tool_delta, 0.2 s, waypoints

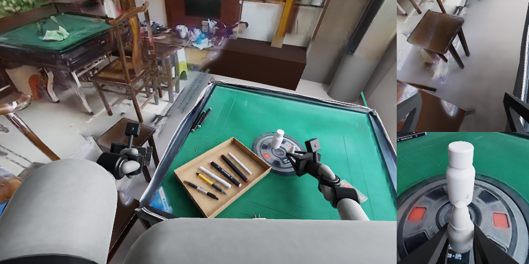R 369 637 493, -39 34 86, 91 0 41, 24. L -246 575 463, -13 66 74, 98 20 -1, 89. Base. Camera 677, -1 72 70, 100 1 0

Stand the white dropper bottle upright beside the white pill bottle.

R494499501500500500476 L500500500500500500500 B500500500
